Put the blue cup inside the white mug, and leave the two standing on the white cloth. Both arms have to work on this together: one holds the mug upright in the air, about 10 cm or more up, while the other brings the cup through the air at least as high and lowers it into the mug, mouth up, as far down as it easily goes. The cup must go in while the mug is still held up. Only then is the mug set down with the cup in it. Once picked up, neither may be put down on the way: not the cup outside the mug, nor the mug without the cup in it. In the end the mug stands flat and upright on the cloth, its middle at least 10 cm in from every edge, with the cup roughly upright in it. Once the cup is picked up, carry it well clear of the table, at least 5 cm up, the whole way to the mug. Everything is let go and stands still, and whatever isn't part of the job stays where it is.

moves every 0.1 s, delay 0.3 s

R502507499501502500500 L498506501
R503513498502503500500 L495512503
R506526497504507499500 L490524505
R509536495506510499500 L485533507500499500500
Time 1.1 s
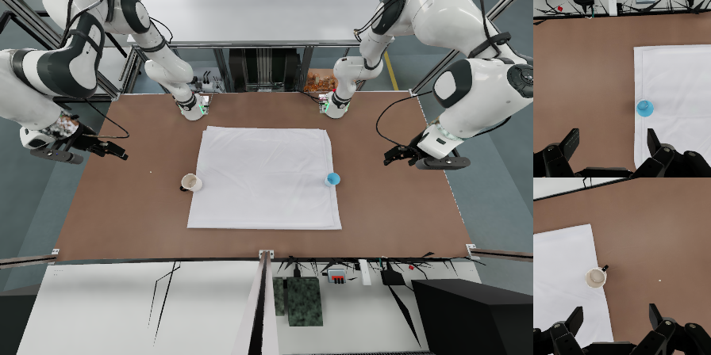C571 R358650319498600498401499516089e366598439 L628655312501600494400501504089e630600436

R512543493507512498500 L482539511
R515546491507512498500 L481540514
R515546490506512497500 L482538517500498500500
R516544491506513496500 L483536518
R517543492506513496500 L484534519
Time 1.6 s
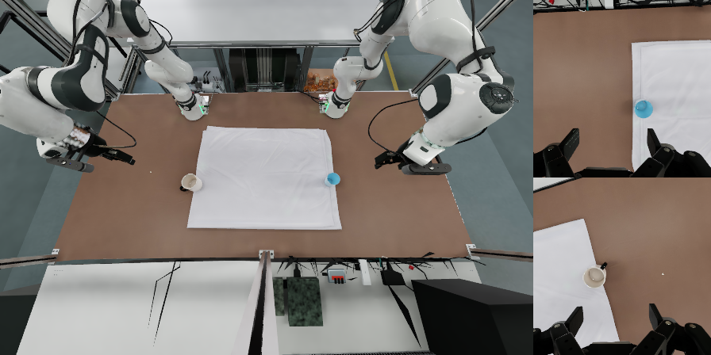C571 R359660319499600505403498524089e366600435 L625666313501600495400501504089e629600436

R517542493506513496500 L484534518499498500500
R517542493505513495500 L484534519
R517542492505513495500 L483535518499498500500
R516542493505514495500 L484535517
R516542493506514495500 L484535517499498500500
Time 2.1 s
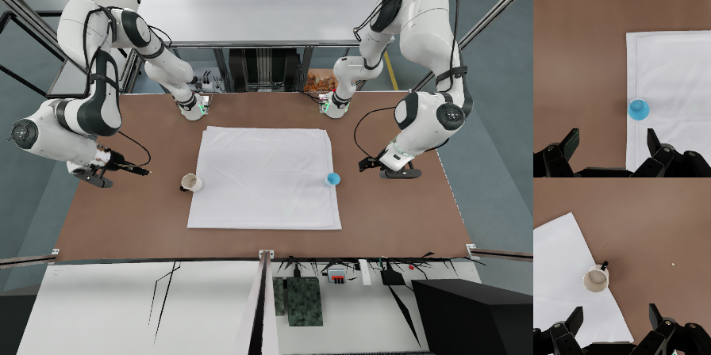C571 R363678316503599514407497538089e365604427 L618682316500600497400501503089e628600437

R515543493506514495500 L485535516
R515543493505513494500 L486535515500498500500
R514543492505513494500 L486536513
R512542493505514494500 L486538511
R511542493505514494500 L486540508500498500500
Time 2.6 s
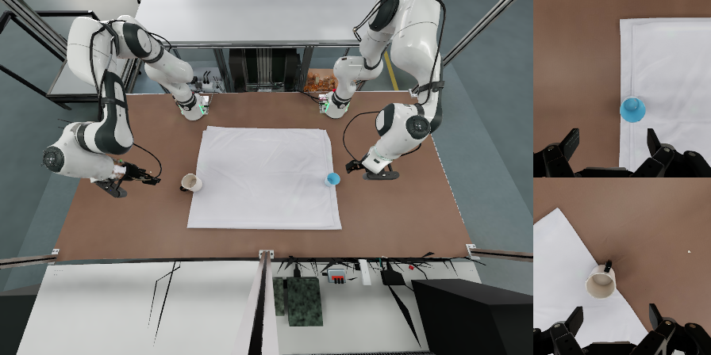C571 R367696314510597522415498552089e365609418 L612699321500600498400500501089e627600437

R510542493505514494500 L487542506
R510542493505514493500 L487544505
R509542493505514493500 L488544504500498500500
R507528494503511495500 L491531502
R506525494503510495500 L493527502
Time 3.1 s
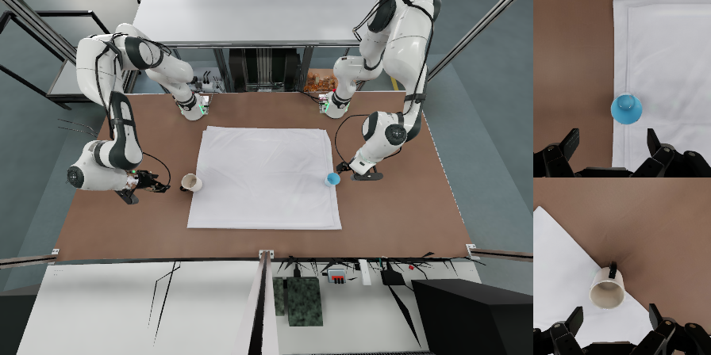C571 R371712313518595526422498563089e364614412 L607712325500600500400500500089e626600435

R507521494502510495500 L494523500
R507520494502510495500 L494523501
R505514494501508496500 L495517501
R505514495501507496500 L495516500499498499500
R505511495501506497500 L496513500
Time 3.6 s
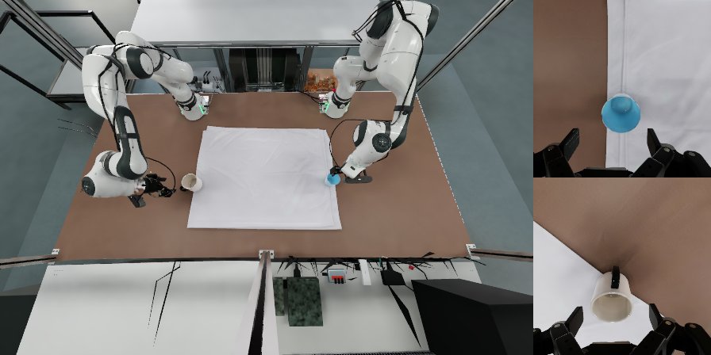C571 R372725312526592528430498571089e363619406 L605725326499600501400499499089e625603431

R505510495501506497500 L497512499
R505509495501506497500 L497512499
R505509494501506497500 L498511499
R504508494501506497500 L498511499
R504508494501506497500 L498510499
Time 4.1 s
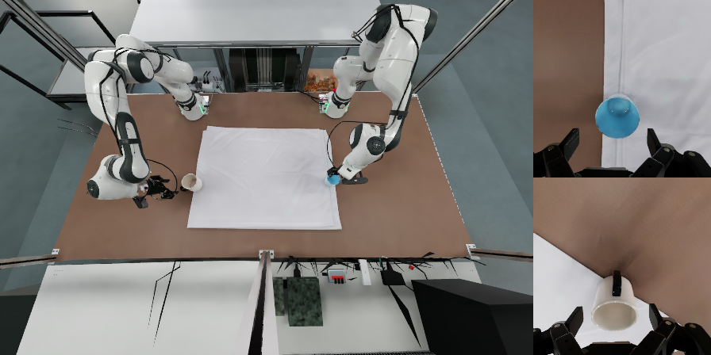C571 R373730312530591529434498575089e362622404 L603731327499600501400499498089e624604428

R504507494500505497500 L498509499
R504504494500504497500 L498506499
R504501494500504497500 L499504499
R504499494500503498500 L499501499
R504497494499503498500
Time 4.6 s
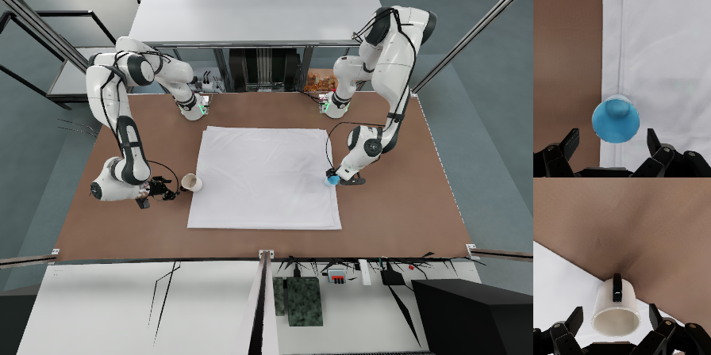C571 R373734312532590529436498577089e361624403 L603735327499600501400499498089e624605426

R504497494499503498500
R504497494499503498500
R503497495
R502498496
R501499498
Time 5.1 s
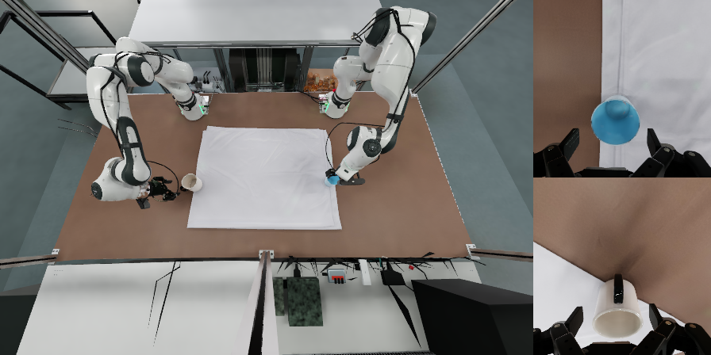C571 R374735312534590528437499578089e361624402 L603735327499600501400499498089e624605426

hold
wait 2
R502506503 L501503499
R503510505 L501507499
R504517509500501500473 L501513499
R505521512500502500473 L501518498
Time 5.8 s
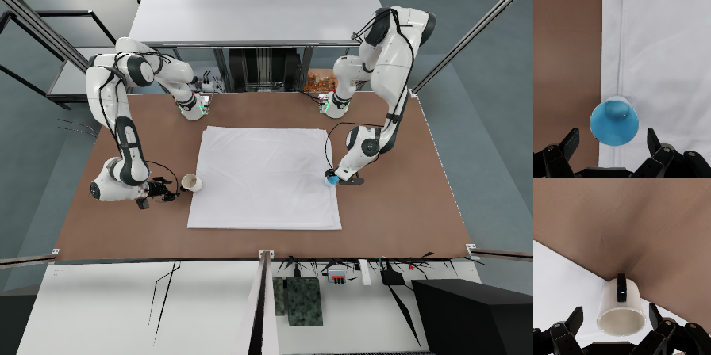C571 R374734311535590527439500579089e361624402 L602735327500600500400500497089e624605426

R504518513500502500475 L501517498
R504516513500501500493 L501517497
R504513511 L501515497
R504512509 L501513497
R503511509 L502512497
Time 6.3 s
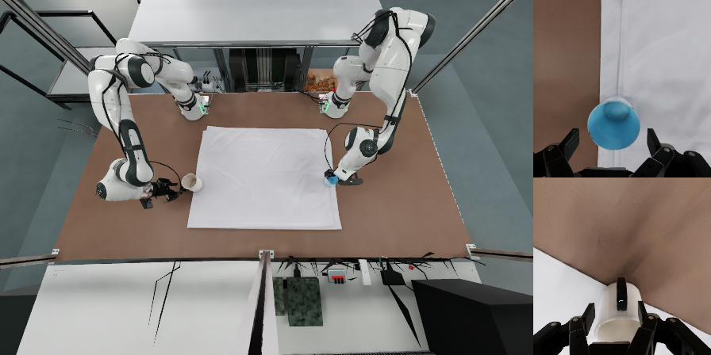C571 R375740312536589527440500580062e361625402 L602739327500600499400500498089e624606425

R503510508 L502510497
R503509508 L502509497
R503509507 L502509497
R503510507 L502510497
R502507507 L502509497
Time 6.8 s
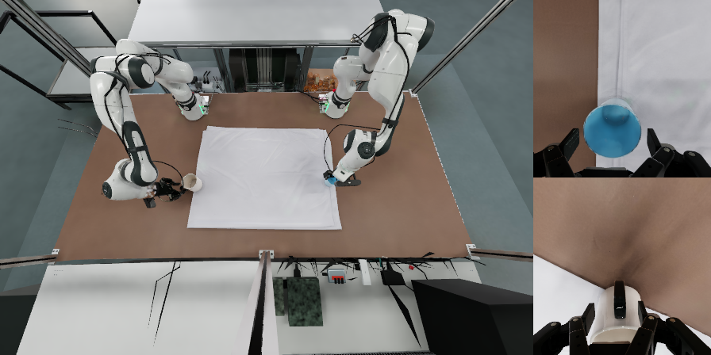C571 R376744313536589527441500581062e361626401 L602743327500600500400500498089e623607423

R502505507 L502507498
R501502506 L502505498
R501501506 L502503497
R501501506 L502503497
R501501506 L502503497
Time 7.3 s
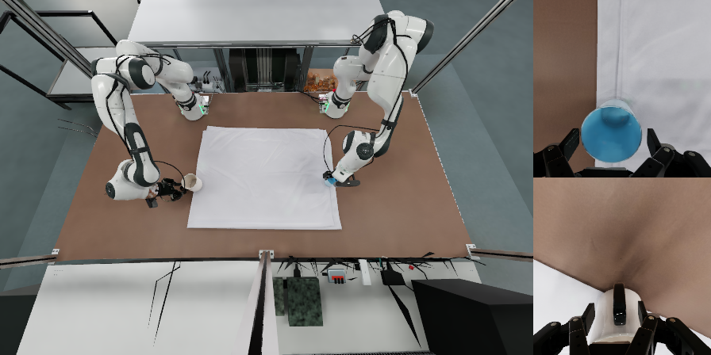C571 R377747314536589527441499581062e361626401 L602744327500600500400500498089e623608422

R501500506 L502503497
R501499505 L501502498
R500497504 L500502498
R500496503 L500500498
R499495502 L499500498
R498496502 L499499498
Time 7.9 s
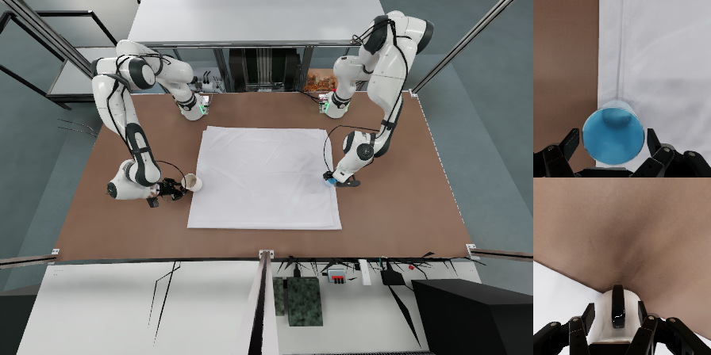C571 R377748315536589527441500581062e361626401 L603745327500600500400500497089e623608421

R498498501 L499499498
hold
R499502500
R500502499
R500502499
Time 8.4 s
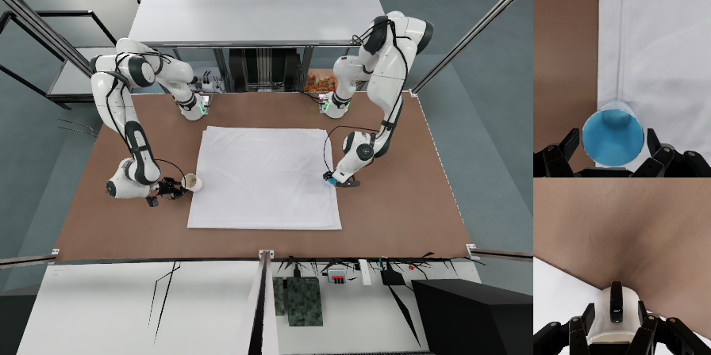C571 R377746315536590527440500580062e362625402 L603745327500600499400500497089e623608421

R500502498
R500502498
R500502498
R500502498
R500502498
R500502498
R500502498
R500502498
R500501498500501500460 L500500501501500500460
R500501498500501500460 L500500501501500500460
R500500498500501500460 L500500500501500500460
R500500499501500500460 L500500500500500500460
R500499499501500500474 L500500499500500501460
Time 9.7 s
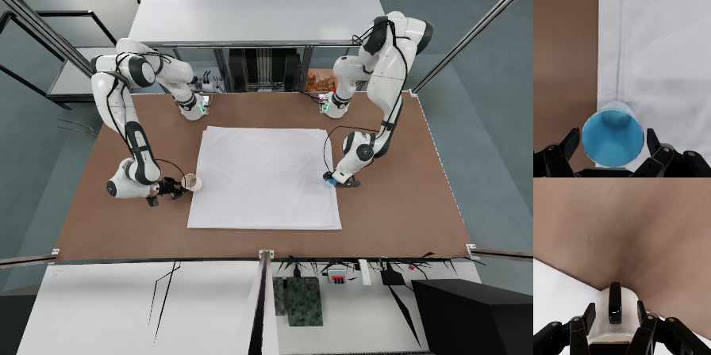C571 R377747316536589527440500580052e362625402 L603745327500600500400500497083e623609421

R500499500501500500481 L500500499500500501460
R500499500501500500482
R500499500501500500482
R500499500501500500482
hold
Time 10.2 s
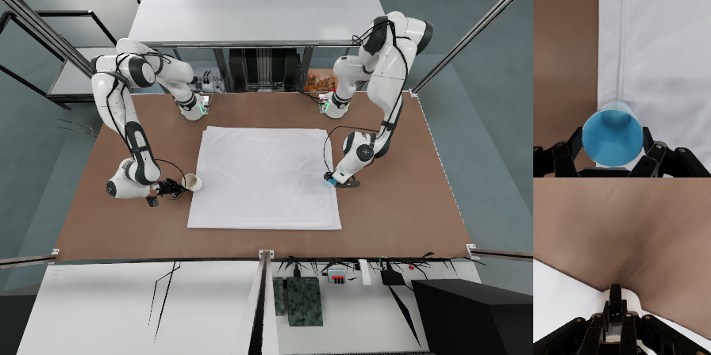C571 R377747315536590526441500580018e362625401 L603745327500600500400500497078e623609421

hold
hold
hold
R500490501 L499492500
R500482501 L499483501
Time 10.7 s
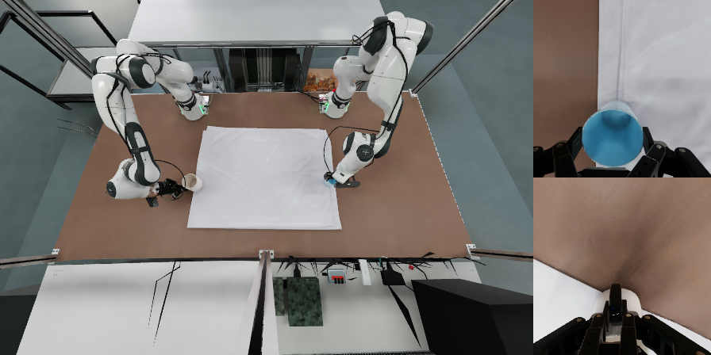C571 R377747315536589527440500580018e362625401 L603745327500600500400500497078e623609421

R502467502 L498470501
R503454503500501501490 L497458504500498500490
R507445506499503501490 L493449507500493500490
R511441509499505501490 L488444510500489500490
R519443513499507501490 L481446513500485500490
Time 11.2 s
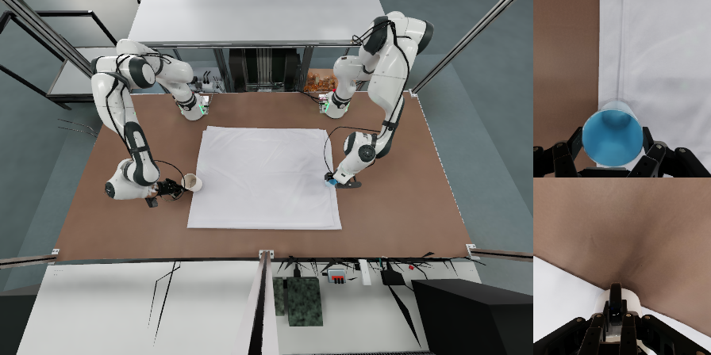C571 R378744314537589527441500581018e362625402 L603742325500600500400500497078e623608421

R526448518500507501490 L475449514500483499490
R534457522500508500490 L469456515500482499490
R539464525500508499490 L466461516500482499490
R543471526500508499490 L464466516500482500490
R544475526499509499490 L463468516500481500490
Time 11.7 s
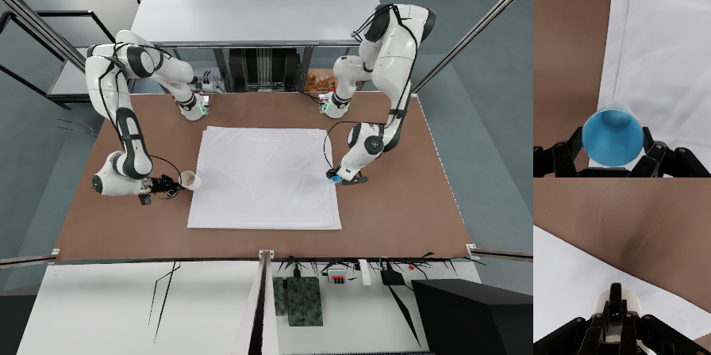C571 R384726314537590524447499585018e364617409 L597724326500600501402500482078e623603429

R545480524498509499490 L463469516500481500490
R545482524498509499490 L463468515500481499490
R545485524498509500490 L463468515500481499490
R545486524498510500490 L463468515499481499490
R545487524497510500490 L463468515499482499490
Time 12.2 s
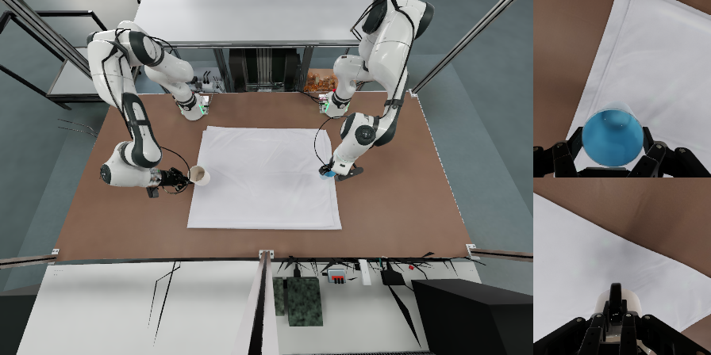C571 R401718320539589522455497589018e369611416 L583714329499600501408500461078e620601434

R544488524497509499490 L464468515499482499490
R543489524497509499490 L464469515500481499490
R543489524498509499490 L464470515500481499490
R543490523498510500490 L463471514500481499490
R543491522498510500490 L463473514499481499490
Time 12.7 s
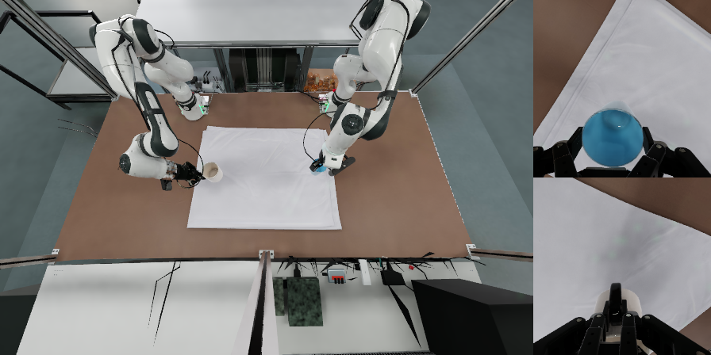C571 R417717324541589519463497593018e373607421 L569705332499600500417499445078e618601436

R543491522497509500490 L462475513499481499490
R542492522497509499490 L461477513500481499490
R542492522497509499490 L460479512500481499490
R541492522497509500490 L459481510500481499490
R541491521497509500490 L457485508500481498490
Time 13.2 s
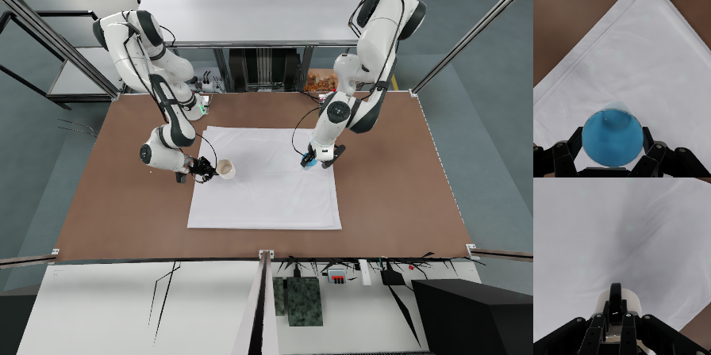C571 R435716330542589515473497596018e377605426 L555696336499600500431499428078e615601437

R541491521497510500490 L457487507500482498490
R541491520497510499490 L456490507500482498490
R540491520497509499490 L456491506499481498490
R540491520497509499490 L456492505499481497490
R540491519497509499490 L457492505499481497490
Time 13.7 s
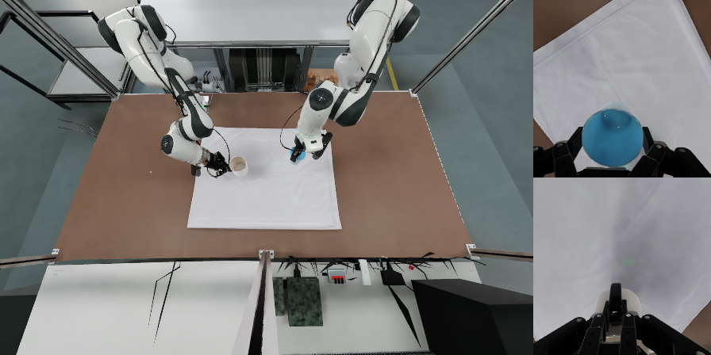C571 R453716336543590510482497598018e381604429 L539689341498600501448499415078e611602437

R540491519497509499490 L457493504499481497490
R541492518497509499490 L457494503498481497490
R538493516497509500490 L460496502498482497490
R533494513497508500490 L464497502498484496490
R526496510497506500490 L470497501498487496490
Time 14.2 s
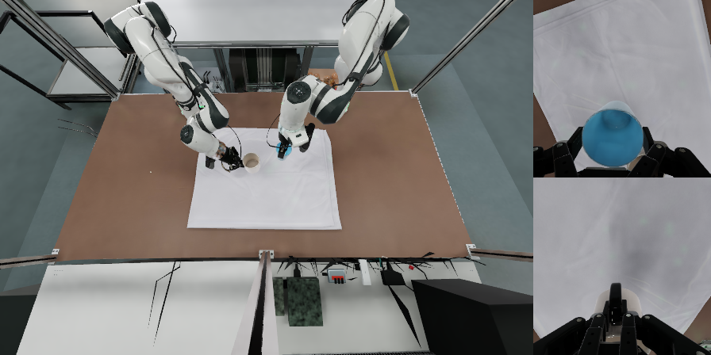C571 R472715343544590505494497600018e386604431 L520686346497600502470501405078e604606433

R514497504497504501490 L480498498498490497490
R510498501497503501490 L484498496498491497490
R509497499496503501490 L488498496497492497490
R510497498496502501490 L489497497497492497490
R511496499496502501490 L489497498497493497490
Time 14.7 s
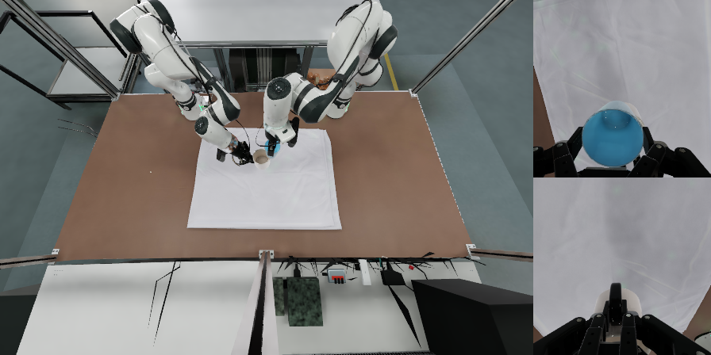C571 R483715348545589503501496600018e389604432 L510685348497600502482502402078e598610430

R511496499496502501490 L490498499497493497490
R511495498496502501490 L491498498497494497490
R510495497496501501490 L492499498497494497490
R510495497496501501490 L492499498497494497490
R507495496495501501490 L494498497497495497490
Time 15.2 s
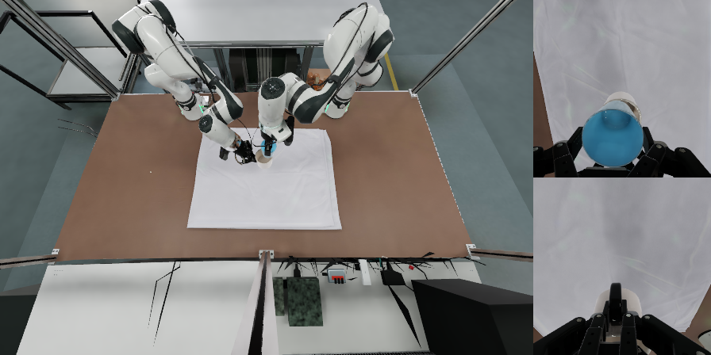C571 R486715349545589502504495600018e390605432 L505685349497600502488502401078e596612428

R505495495495501501490 L497498497497496497490
R502495495495500501490 L499498496497496497490
R501495495496500501490 L501498496497496497490
R500495494496500501490 L501498496497497496490
R500495494496500501490 L501498496497497496490
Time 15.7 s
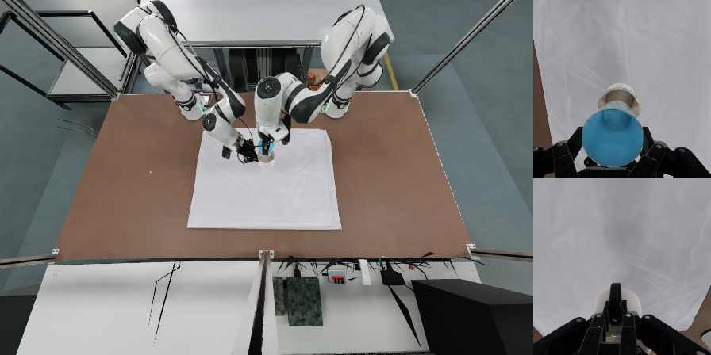C571 R489715350545589501506496600018e391605432 L502685349497600502491502400078e594613428

R501495496497500500490 L500498497498498497490
R501496498 L499499498
R499497500
R498498500
R497499500
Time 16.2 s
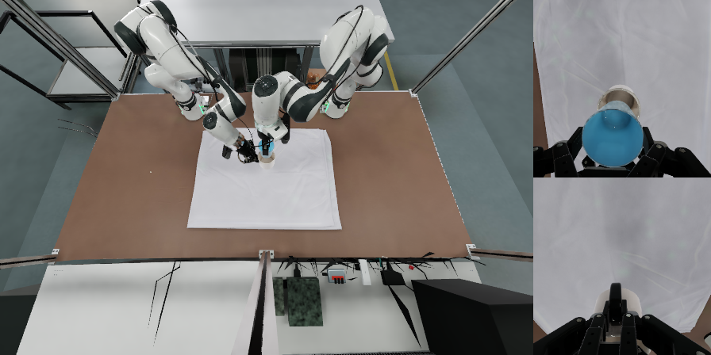C571 R490715349544590499506499600018e391605432 L503685349500600500493500400078e593614428

R497499500
R498499500
R498499501
R499499502
R499499502
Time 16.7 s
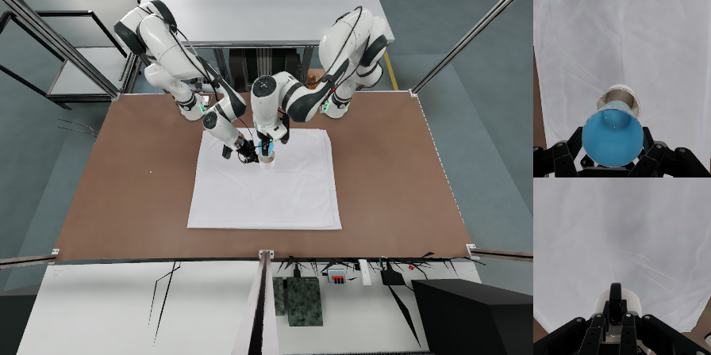C571 R490714348545589498506499600018e391605432 L502685348500600500494500400078e593615427

R499499502
R499499502
R498499502
R498499502
R498500502
R498500502
R498501502
R498501502
R499501501
R499500501
hold
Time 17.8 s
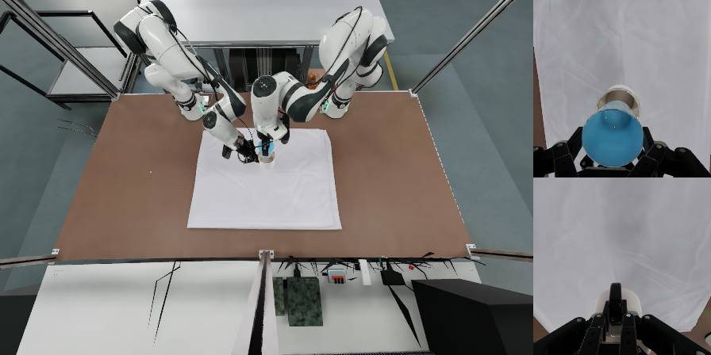C571 R490714349545589498506499600018e391605432 L503685348500600500494500400078e593615427

hold
L501515501
L501530501
L501538500
L499542499
L498538499
L498533499
L497527498
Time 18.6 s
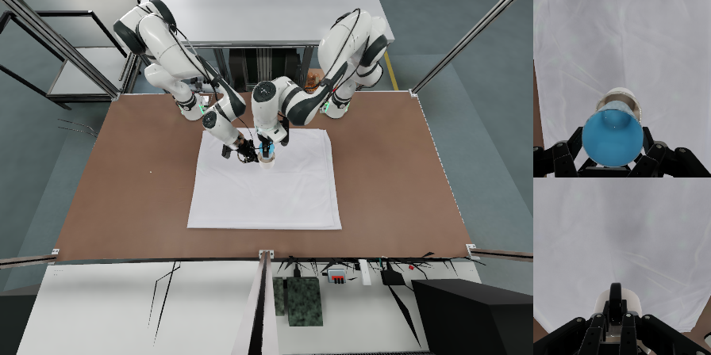C571 R489714349545590498506499600018e391605433 L503691348502600501494501400078e593615427

L497522498
L497519498
L497516497
L497515497
L497515497
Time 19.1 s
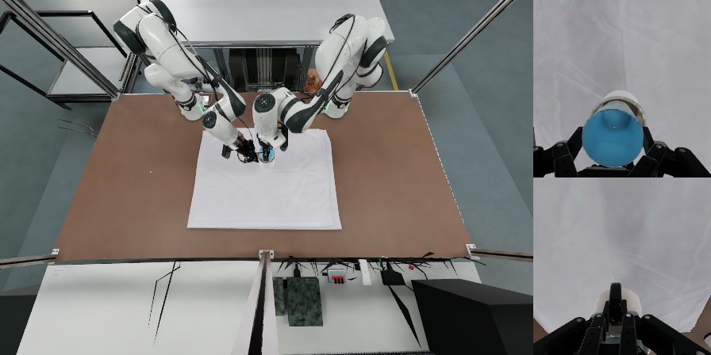C571 R489714349545590498506499600018e391605433 L504701349502600501494501400078e592615426

L497515497
L497515498
L498512498
L498510498
L498508498
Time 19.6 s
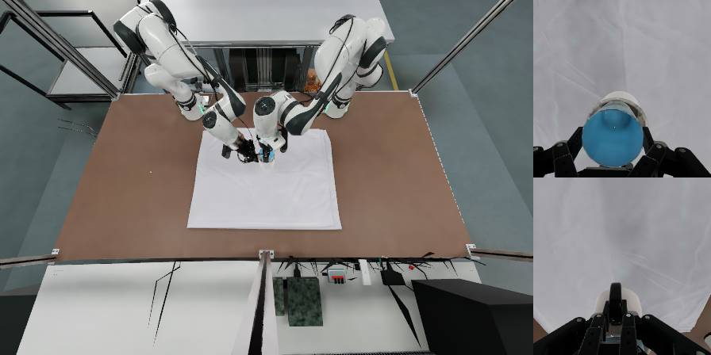C571 R489714349544590498506499600018e391605433 L503704349501600501494501400078e592616426

L498507498
L498507498
L498506498
L499504498
L499501498
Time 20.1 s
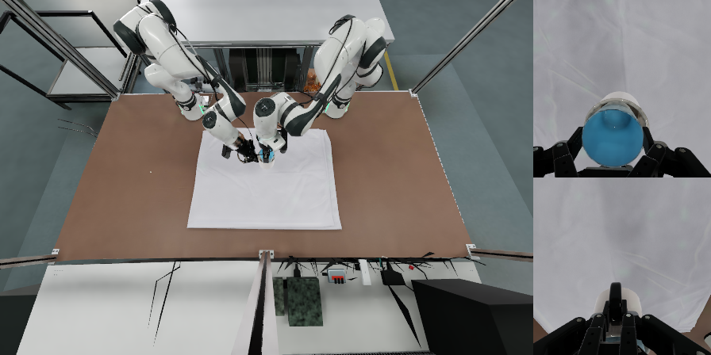C571 R489714349544590498506499600018e391605433 L503706349501600501493501400078e592616426

hold
hold
hold
hold
hold
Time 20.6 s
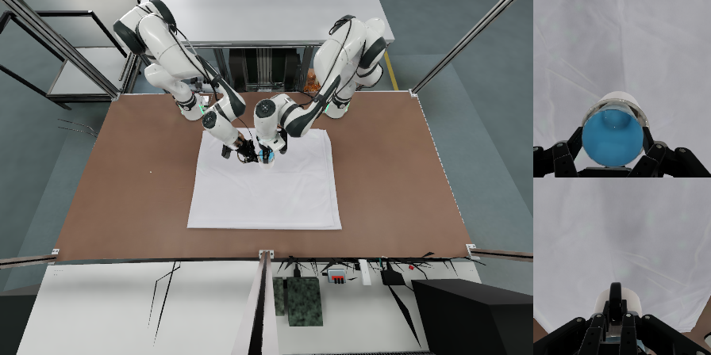C571 R489714349544590498506499600018e391605433 L503707348500600500493500400078e592616426

hold
L499499500500500500514
L499499500500500500511
L499499500500500501511
L499499500500500501508
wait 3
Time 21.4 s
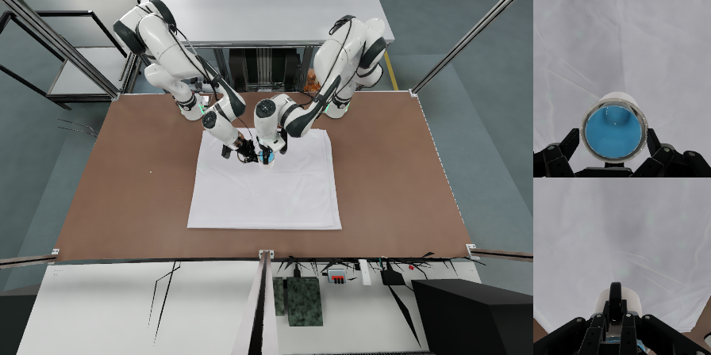C571 R489714349544590498506499600018e391605433 L503707348500600500493500400089e592616426

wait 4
R501515500 L503487501
R501530500 L506474501
R501539500 L507467501
R502548499 L521465502
R504552498 L533468503
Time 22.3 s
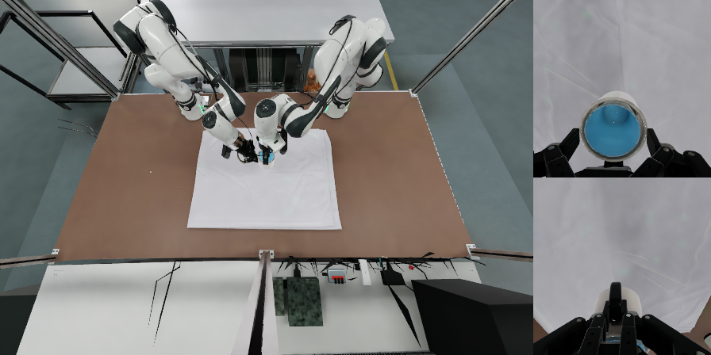C571 R489715349544590499505499600018e391605432 L503706348500600500494500400089e593615426

R505551498 L542473504
R506547498 L546480506
R506541499 L544486509
R506534499 L539490511
R506527499 L532493512
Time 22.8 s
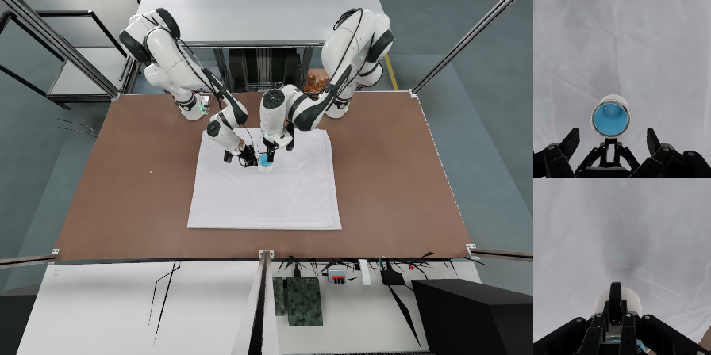C571 R488732349543590499505499600018e395610426 L511694344499600497494497400089e598611429

R506521498 L526494511
R506517498 L522496510
R507514498 L517497509
R507513498 L516497508
R507513498 L515497508
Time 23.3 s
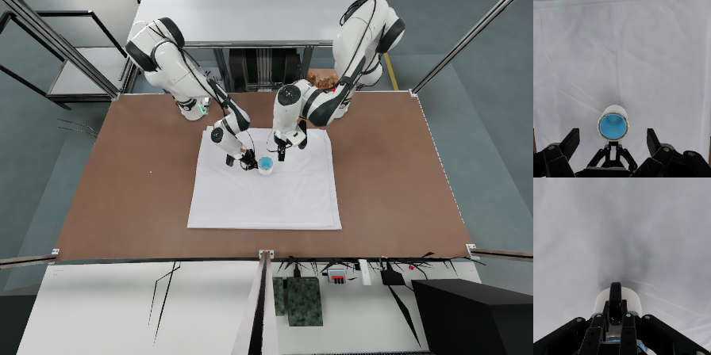C571 R488741349543590499505499600018e397614422 L521691345500600498494498400089e603606433

R507513497 L515497507
R507514497 L515496507
R507513497 L513496507
R507510497 L510497507
R507507497 L508498508
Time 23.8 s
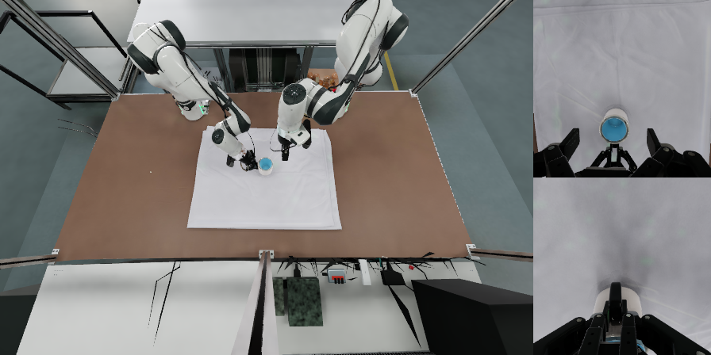C571 R488744350543590499505499600018e398615421 L525690345501600498494498400089e605605434

R507505497 L506499508
R507504497 L505499507
R507505497 L505499506
R506505497 L503499504
R504504498 L501499503
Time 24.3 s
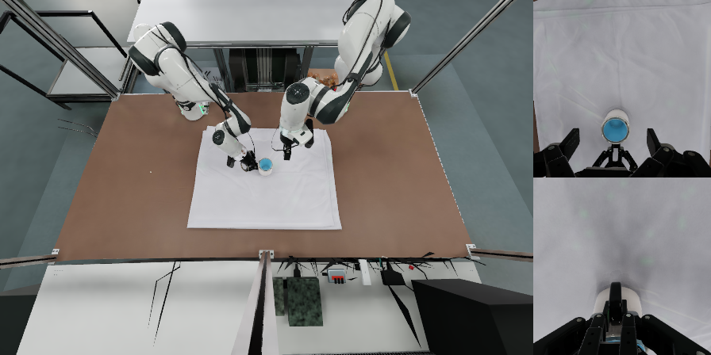C571 R488745350543590499505499600018e398616420 L527690346500600499494499400089e606604435

R501503498 L499499502
R499502499 L498500501
R499502500 L498501500
R499502501 L498501499
R499501501 L499501498
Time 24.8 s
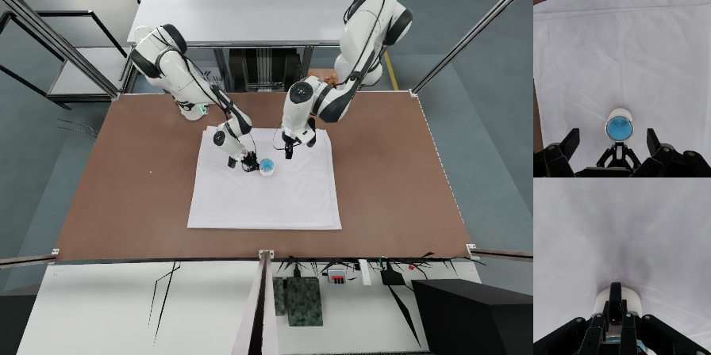C571 R490746349545589498506499600018e399617418 L528689347500600500493500400089e607603437

R499501501 L499501498
R499501501 L499501498
R499501501 L499501498
R499501501 L499501498
R499501501 L499501498
R499501501 L499501498
R499501501 L498501498
R499501501 L498501498
R499501501 L498501498
R499501501 L498501498
R499501501 L498501498
R499501501 L499500499
R499501501 L499500499
R499501501
R499501501
R499501501
R499501501500500501531
R499501501500500501531
R499501501500500501531
R499501501500500501520
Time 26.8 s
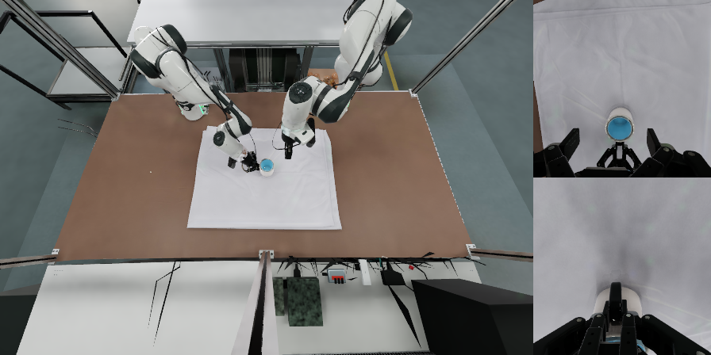C571 R490746349545589498506499600018e399617418 L528689347500600500493500400089e607603437

R499500500500500500506
hold
hold
hold
hold
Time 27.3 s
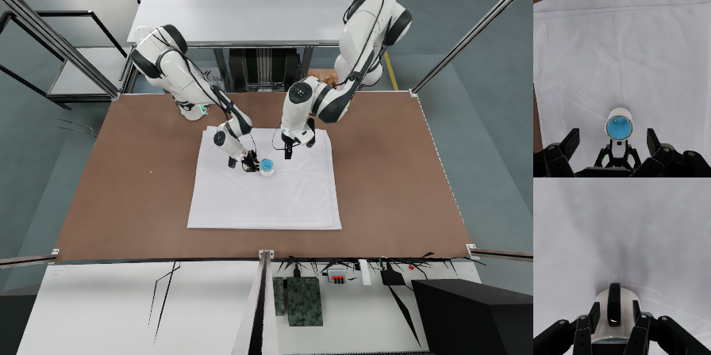C571 R490747349544590498506499600049e399617418 L528689347499600500493500400089e607603436

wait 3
R492487500500500500540
R486474501500500500540
R474455503500500500538
R463439507500499500524
R452429511501499501511
R446426514
R458446515
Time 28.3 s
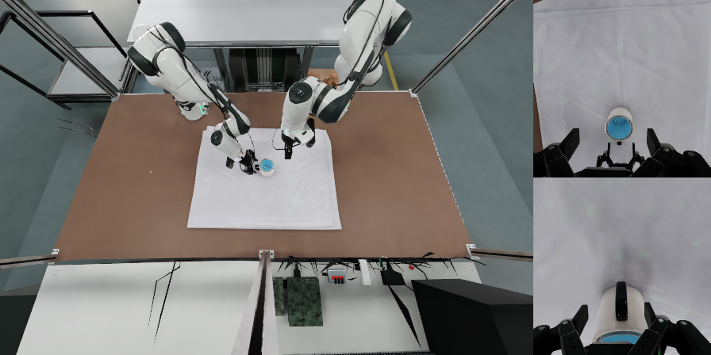C571 R486742347545589497507500600084e396614421 L528689347499600500493500400089e607603436

R473468515
R487488513
R496499510
R500502507
R502499505
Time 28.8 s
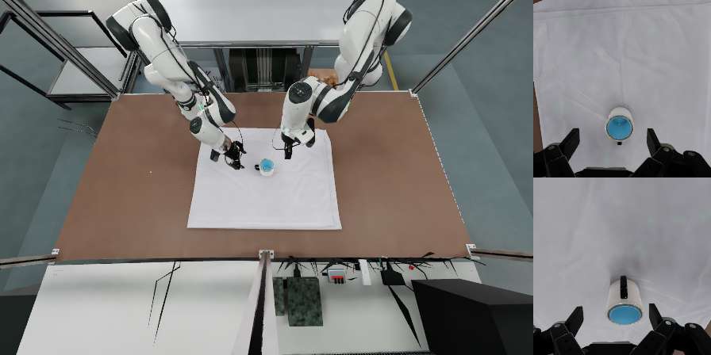C571 R472721348544590497508500600089e386603434 L528689347499600500493500400089e607603436

R503498503
R503497502
R503497502
R503497501
R502496500
